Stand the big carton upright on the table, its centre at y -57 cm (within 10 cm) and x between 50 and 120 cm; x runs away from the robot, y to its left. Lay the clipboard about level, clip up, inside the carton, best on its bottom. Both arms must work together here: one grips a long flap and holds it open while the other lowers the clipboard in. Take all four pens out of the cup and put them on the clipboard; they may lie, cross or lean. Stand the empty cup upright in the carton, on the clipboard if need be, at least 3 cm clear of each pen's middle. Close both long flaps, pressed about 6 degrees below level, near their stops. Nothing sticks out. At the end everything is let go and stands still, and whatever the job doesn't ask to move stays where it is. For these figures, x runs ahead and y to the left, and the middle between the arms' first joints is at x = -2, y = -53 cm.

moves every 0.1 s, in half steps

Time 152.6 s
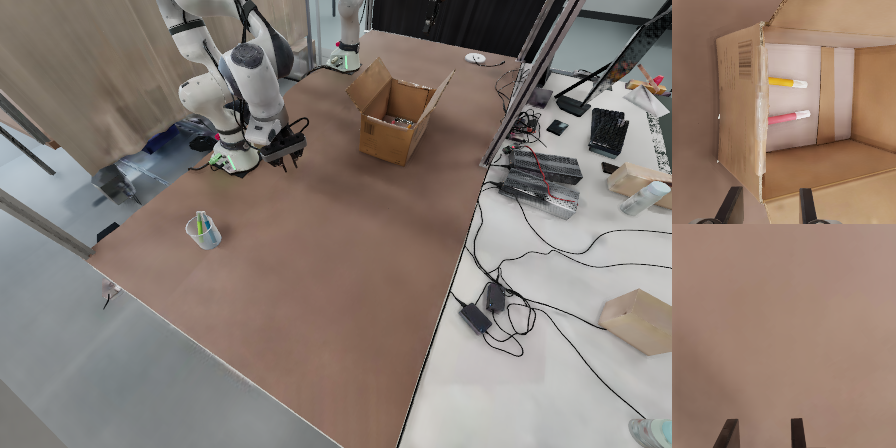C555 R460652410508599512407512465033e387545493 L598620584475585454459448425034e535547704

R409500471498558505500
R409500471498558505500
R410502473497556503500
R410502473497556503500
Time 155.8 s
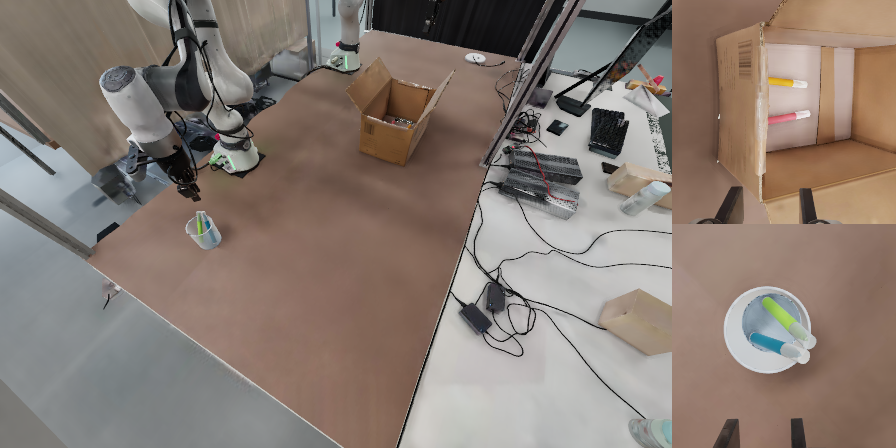C555 R391657386500600502467499594033e389545497 L598620584475585454459448425034e535547704

R494500489
R494500489
R494500489
R497500492
R501500496
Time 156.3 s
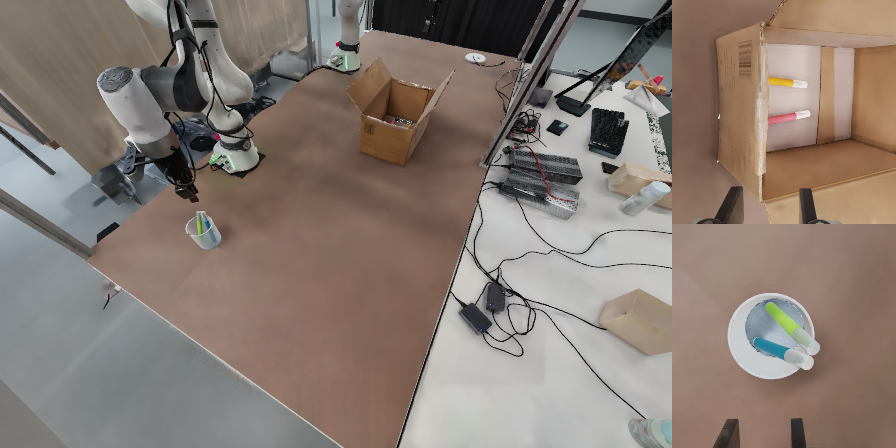C555 R390657385500600501467499594033e389545497 L598620584475585454459448425034e535547704

hold
hold
hold
hold
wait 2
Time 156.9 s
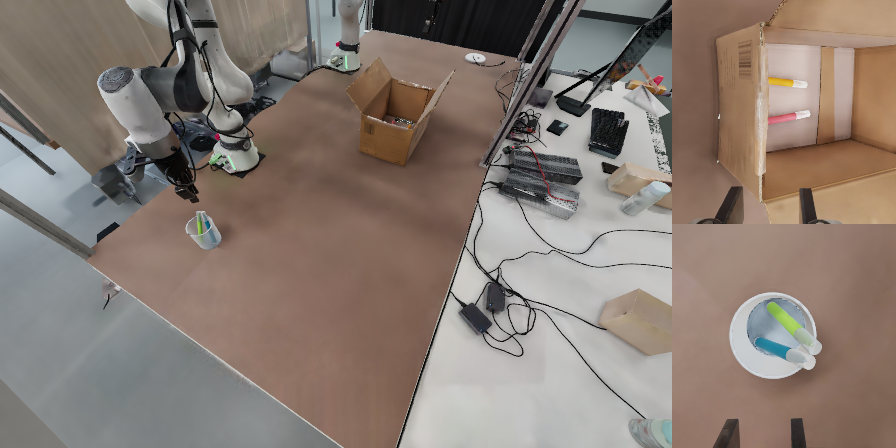C555 R390657385500600501467499594033e389545497 L598620584475585454459448425034e535547704

hold
hold
hold
R484516508493500486500
R469532515486500471500
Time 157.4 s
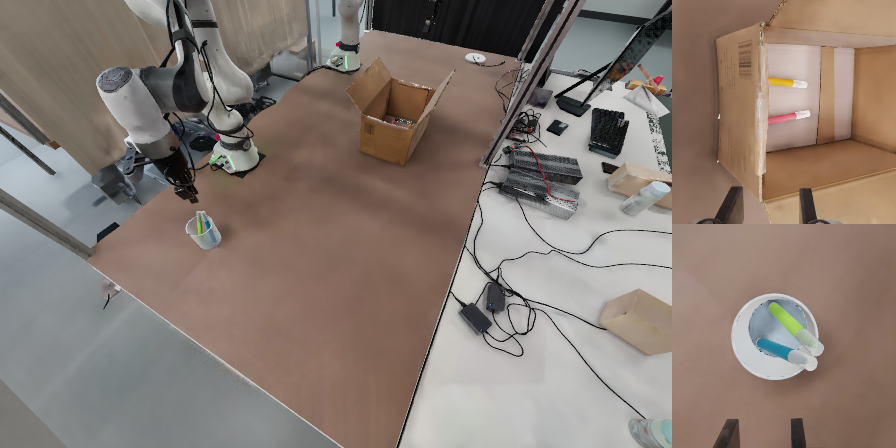C555 R390657385501600500467500594033e388545497 L598620584475585454459448425034e535547704

R456548526481500458500
R453556536478500450500
R459554540476498449500
R465550540475498447500
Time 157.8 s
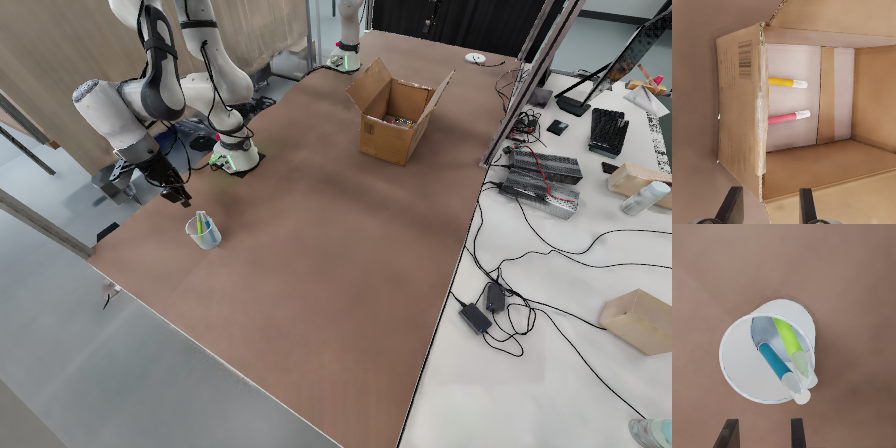C555 R380666387524597491470516594033e382546498 L598620584475585454459448425034e535547704

R470546536473498448500
R471546532473498448500
R477550525472498452500
R481556517476500457500
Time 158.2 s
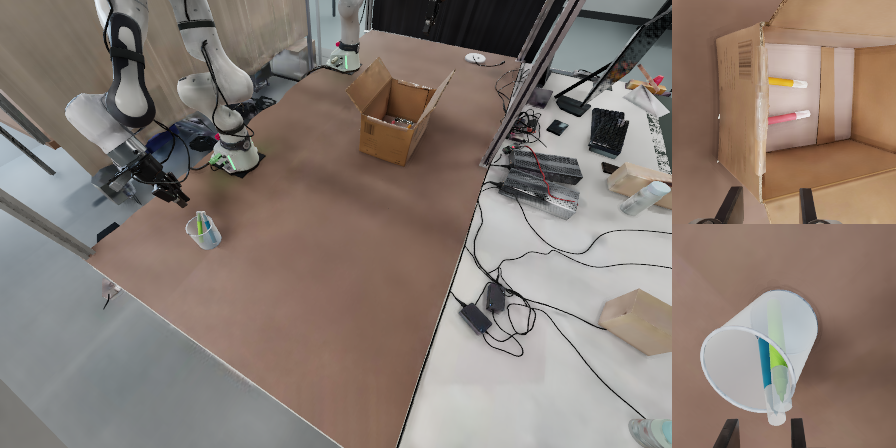C555 R373673392548585479477535591033e376547497 L598620584475585454459448425034e535547704

R502558506484498472500
R520554495492498484500
R526540491497496492500
R525532487
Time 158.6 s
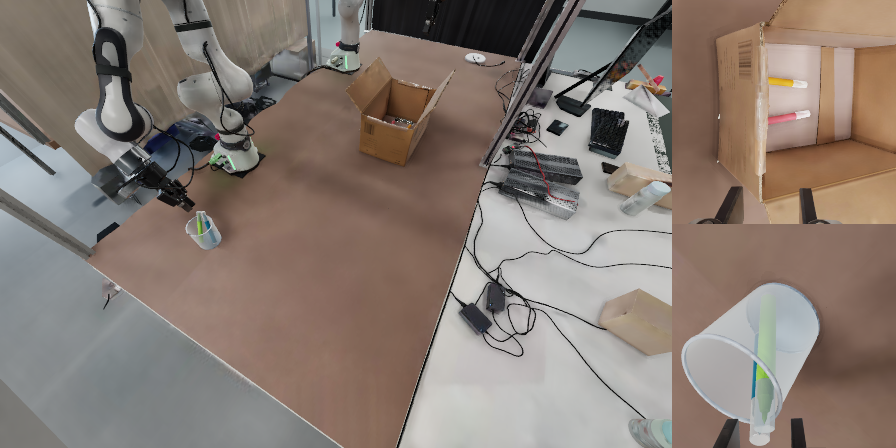C555 R375680393556579476480541589033e373547490 L598620584475585454459448425034e535547704

R516526486
R512522485
R508520487
R506518487
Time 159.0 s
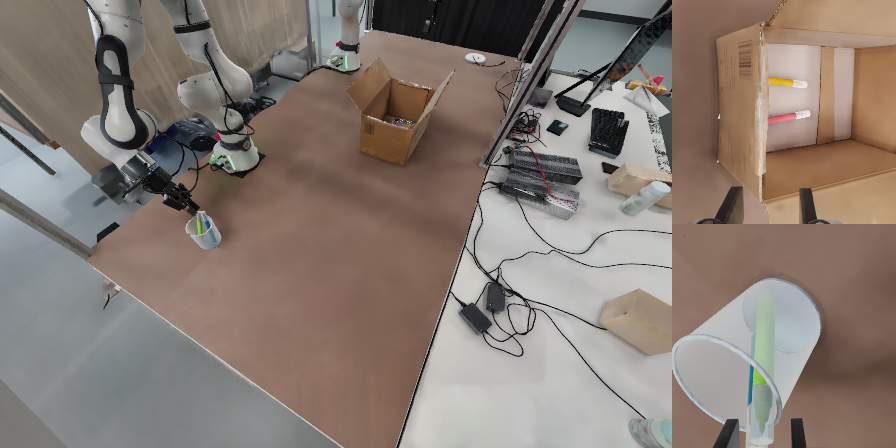C555 R378684392556579477480541589033e375546484 L598620584475585454459448425034e535547704

R506516487
R507516489
R509516488
R505512490
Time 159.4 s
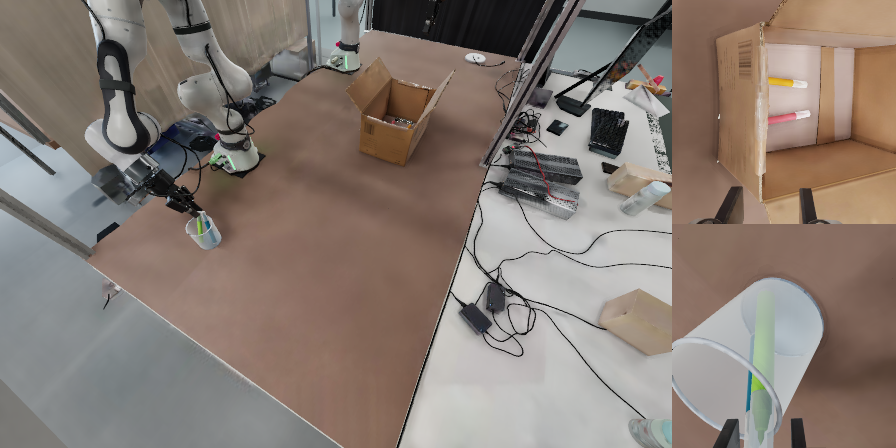C555 R379686391556579477480541589033e377546481 L598620584475585454459448425034e535547704

R501508491
R499504492
R497502492
R497500492
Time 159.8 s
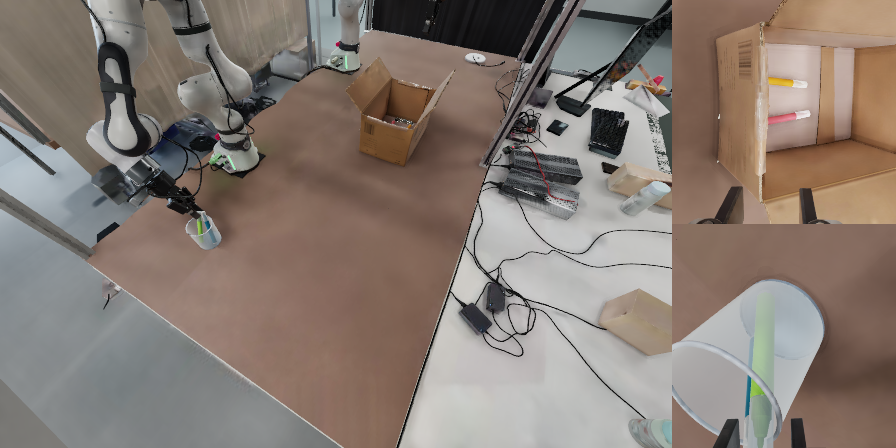C555 R379687391556579476480541589033e378546479 L598620584475585454459448425034e535547704

R498500494
hold
hold
hold
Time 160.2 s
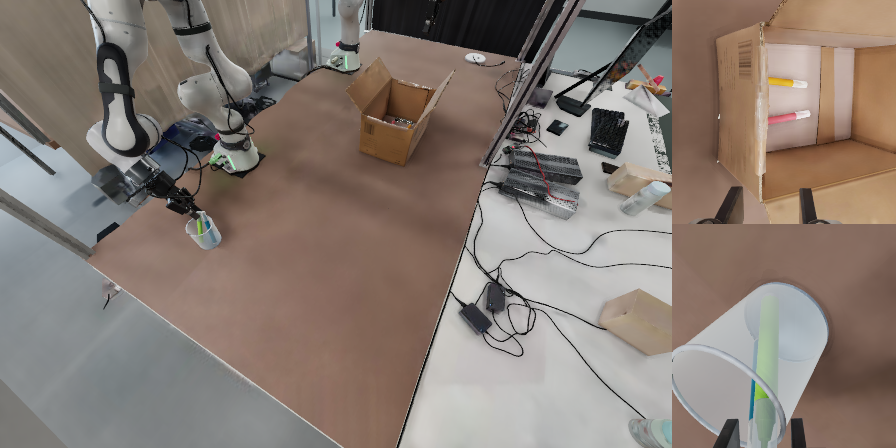C555 R379687390556579475480542589033e378546478 L598620584475585454459448425034e535547704

hold
R503498501500500500467
R503498501500500500467
R503498501500500500470
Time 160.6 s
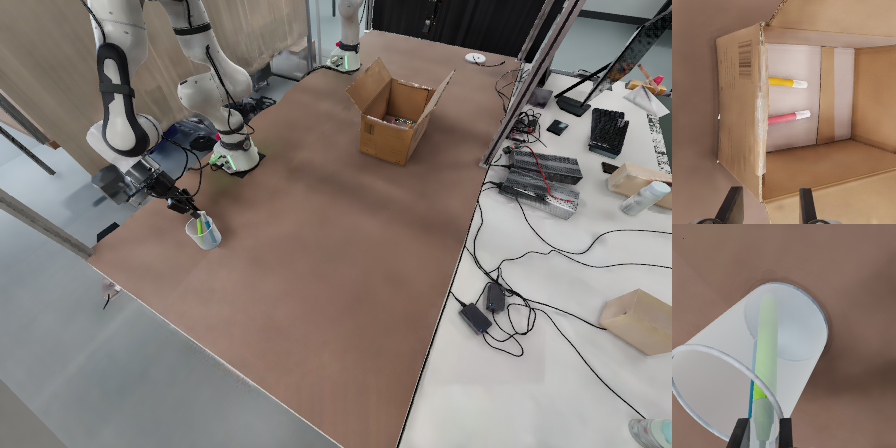C555 R379687390556579475480542589017e378546478 L598620584475585454459448425034e535547704

R503498501500500500480
R503498503500500500486
R503498503500500500486
R504488505500500500486
R503476508
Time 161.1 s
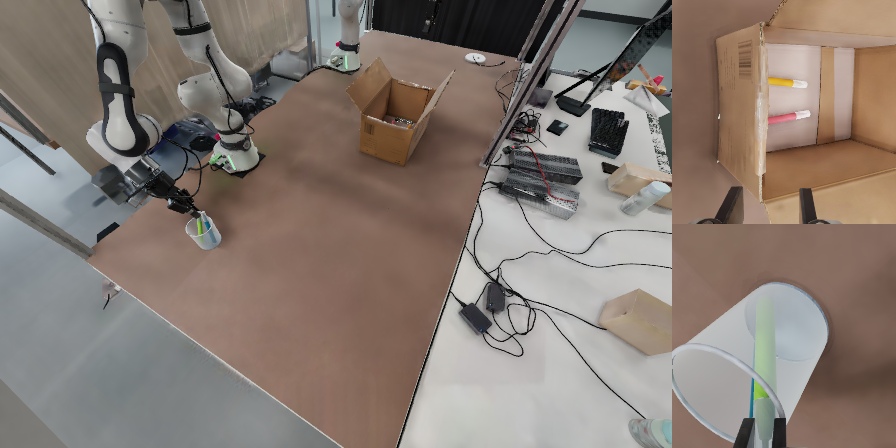C555 R379686390556579475480542588014e377546479 L598620584475585454459448425034e535547704

R505456513
R508438516
R510422522
R511412524496504495490
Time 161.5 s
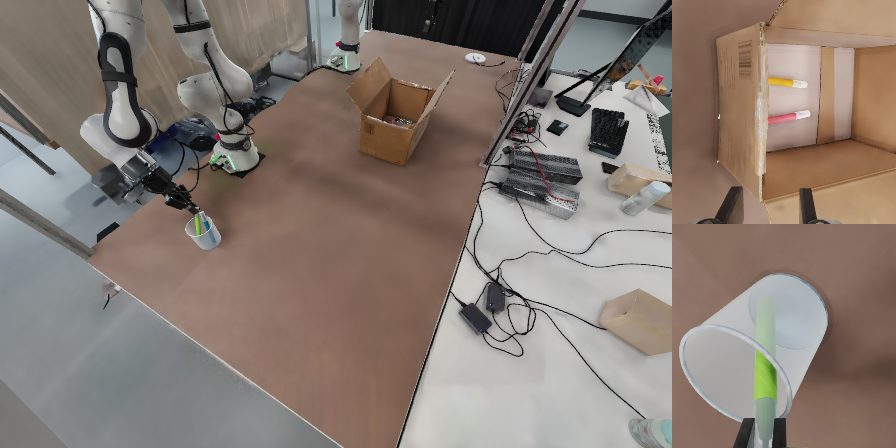C555 R379681391555581477478540589014e375547488 L598620584475585454459448425034e535547704

R512408528496504495490
R515406531496504495490
R516408534498502494490
R517410536
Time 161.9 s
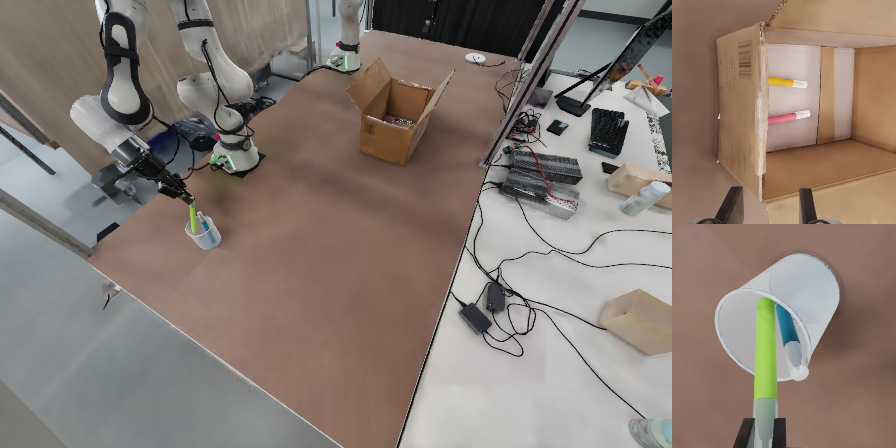C555 R380669392555580475479542588014e373549503 L598620584475585454459448425034e535547704

R516412539
R514416540
R512440534
R509464531
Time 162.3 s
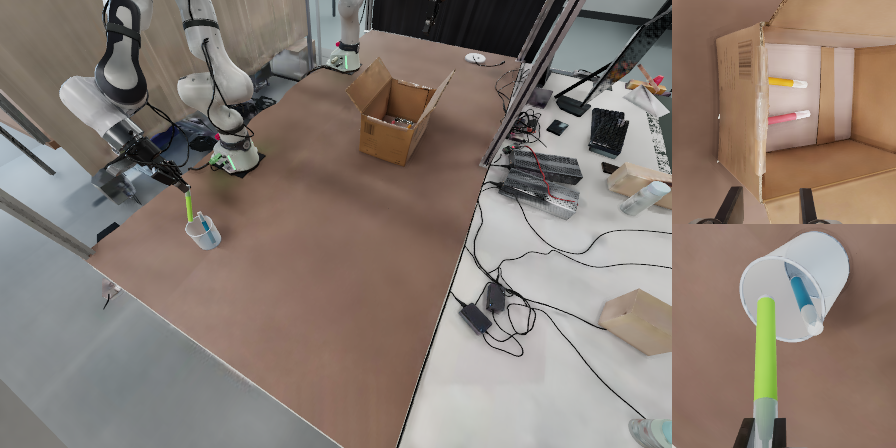C555 R381657394556579474480544588014e374551515 L598620584475585454459448425034e535547704

R507486527
R505498526
R504502524506500500490
R502502523506500500490
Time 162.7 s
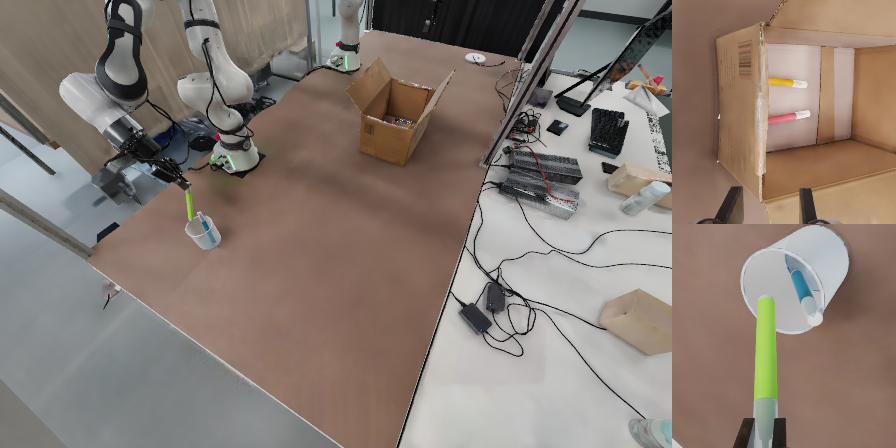C555 R382656396556578474480543588014e375552517 L598620584475585454459448425034e535547704

R500500519
R500498513
R500498506
hold
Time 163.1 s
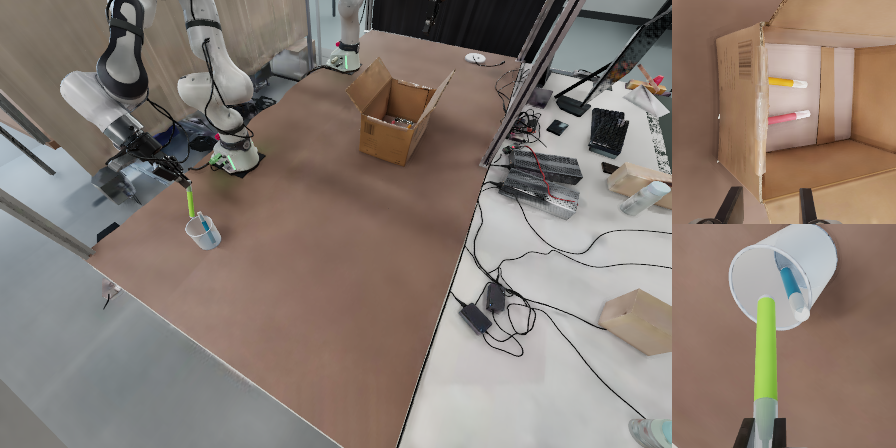C555 R381656398556579475480542589014e376553519 L598620584475585454459448425034e535547704

hold
hold
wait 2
R529498504494486502490
R557496512489470504490
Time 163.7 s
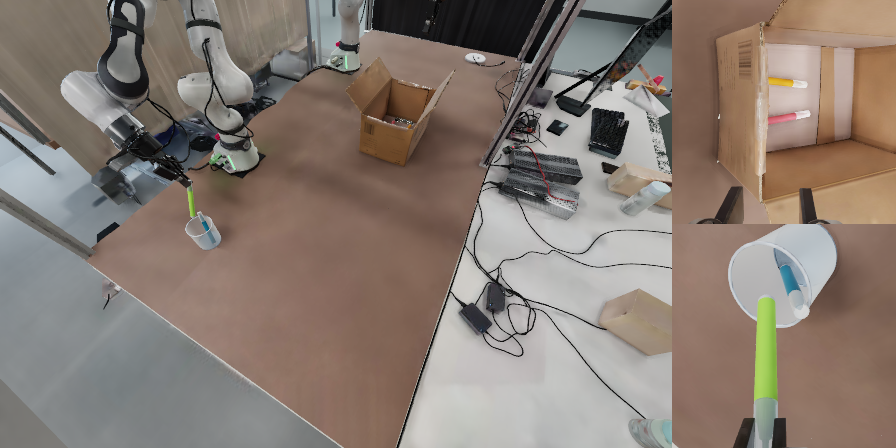C555 R383656398557579476478542588014e376553519 L598620584475585454459448425034e535547704

R583494517480458505490
R598492518476450504490
R602490519475448502490
R603490521473448503490
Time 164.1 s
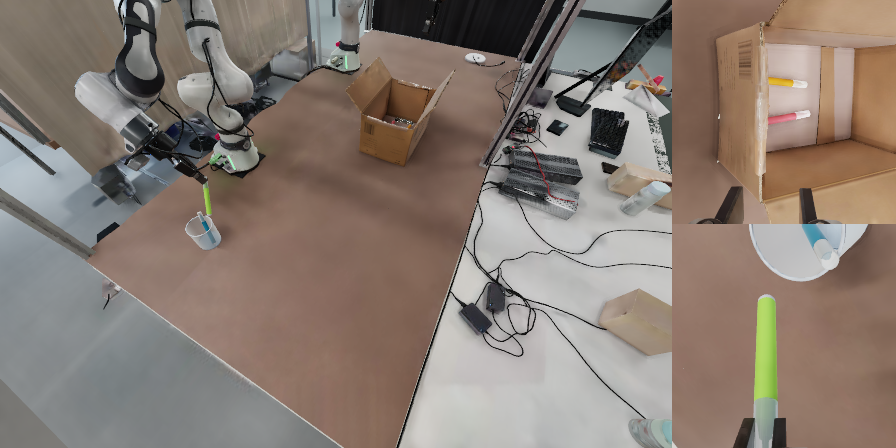C555 R396656401559579482458549577014e373555522 L598620584475585454459448425034e535547704

R601490521473448503490
R601490521473448503490
R600490520473446503490e471510502
R600490518473446503490e472506493
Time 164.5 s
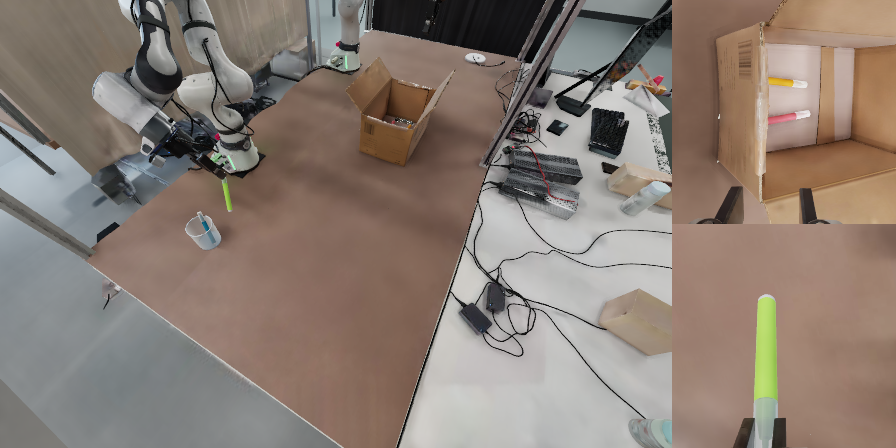C555 R410655405561579490439554558014e369557524 L598620584475585454459448425034e535547704

R600490518473448503490
R602490517475448502490
R605490514475448500490
R607490513474448499490
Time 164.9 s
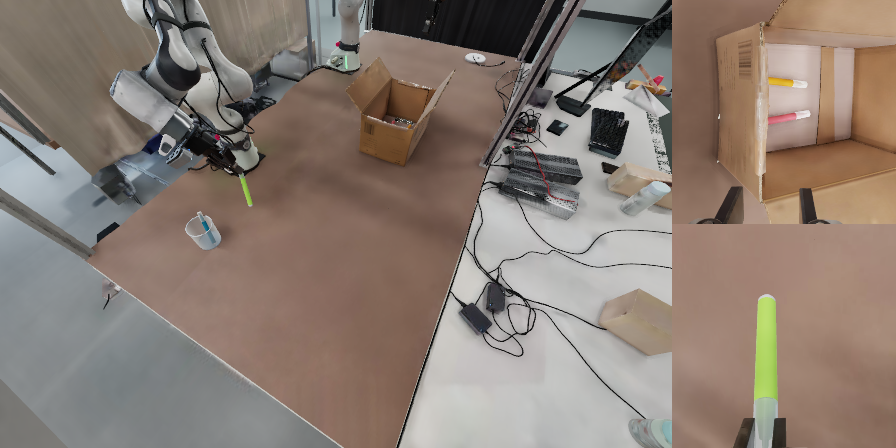C555 R423654409559580498425556534014e365557522 L598620584475585454459448425034e535547704

R606490511474450499490
R606490511474450499490
R604492512472450499490
R605492509474450499490
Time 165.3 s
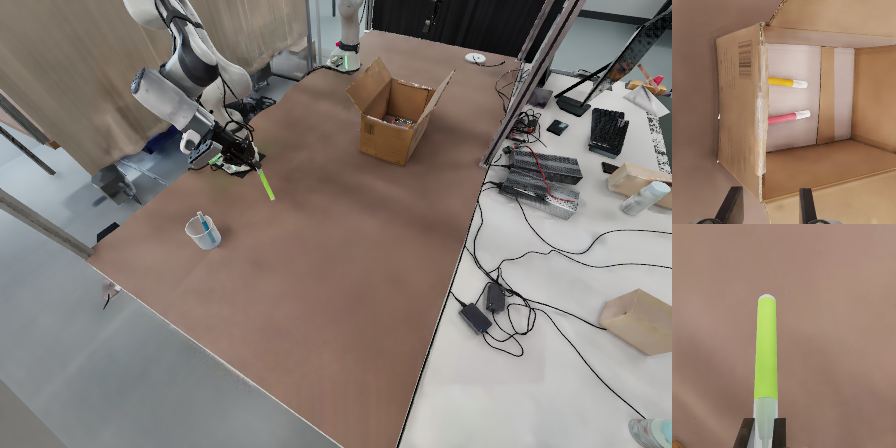C555 R437653413558581504419558508014e361557517 L598620584475585454459448425034e535547704

R603492510474448499490
R603494510476448498490
R605494507476448498490e518468426
R605494507476448498490e528466422
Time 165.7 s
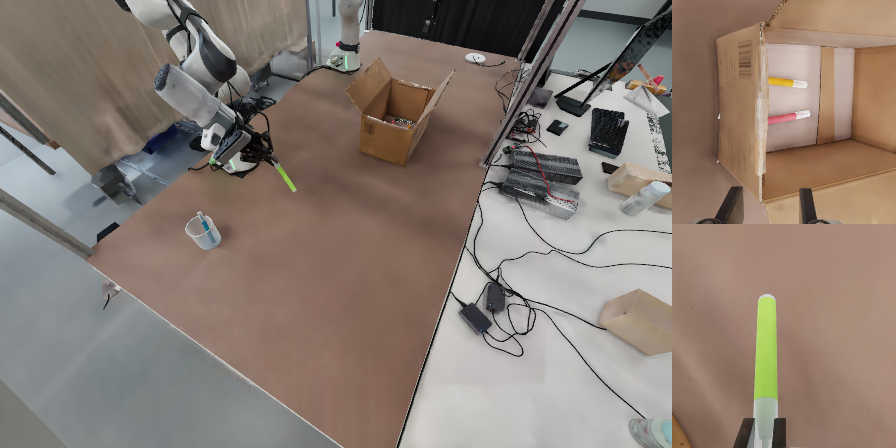C555 R449652417556582509419557484014e359556511 L598620584475585454459448425034e535547704

R605496507476448498490
R607496509476448498490
R608496511476448498490
R608496512477446495490
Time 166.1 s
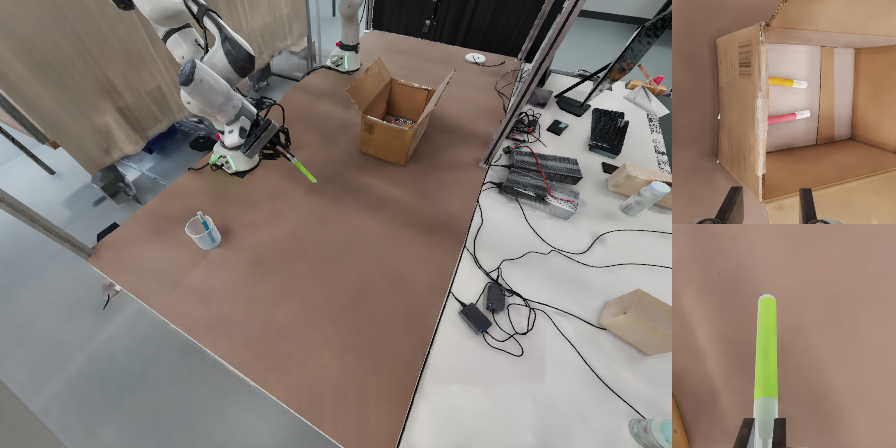C555 R464651422553584514428553455014e361552502 L598620584475585454459448425034e535547704

R609498514477446495490
R608498517477446495490
R609500519476448494490
R609500521478448493490
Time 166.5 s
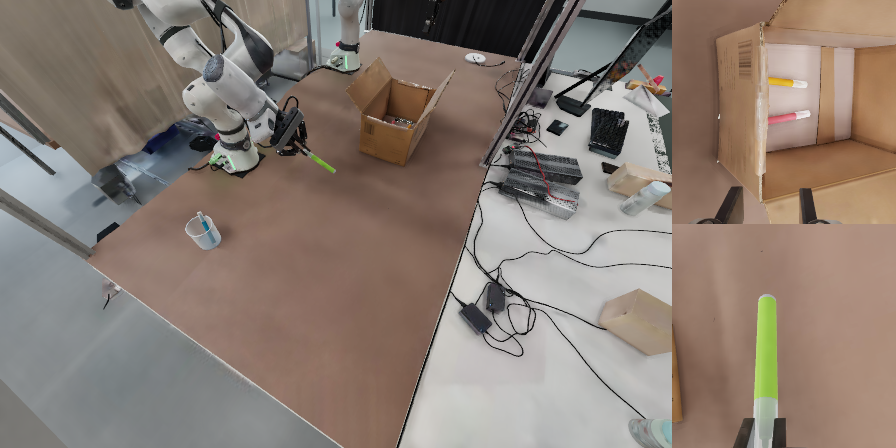C555 R476650428550585519444548433014e365549494 L598620584475585454459448425034e535547704

R611500524478446491490
R609500525478446491490
R609500527480446490490
R610502529480446490490
